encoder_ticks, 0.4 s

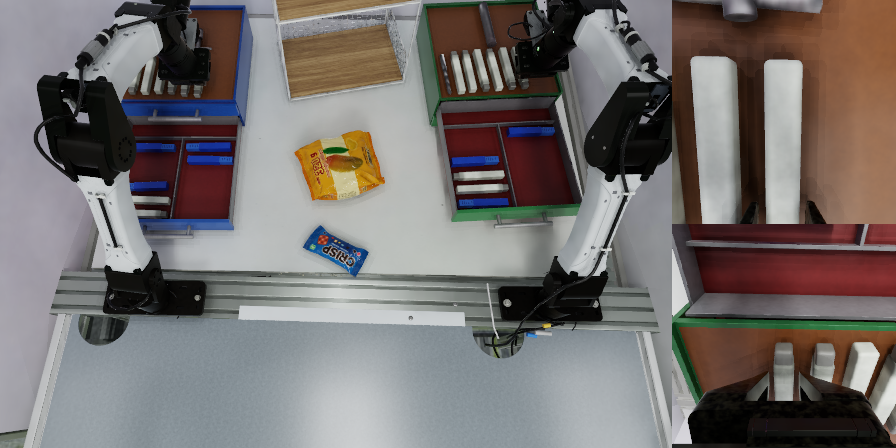R joints 1 126 114 -60 -1 -3, 501 -383 121, 30 2 -95, -9 100 0, 26. L joints -6 120 103 -56 -1 -6, 473 351 121, 29 -1 -96, -1 -100 0, 25. Camera -162 28 898, 35 1 -94, 1 -100 0
2065,3481,3340,1368,2040,2012,26,1977,3416,3219,1416,2039,1984,25

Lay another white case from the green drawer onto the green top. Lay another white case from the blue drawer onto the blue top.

2065,3486,3463,1255,2032,2006,31,1976,3413,3328,1311,2035,1978,31
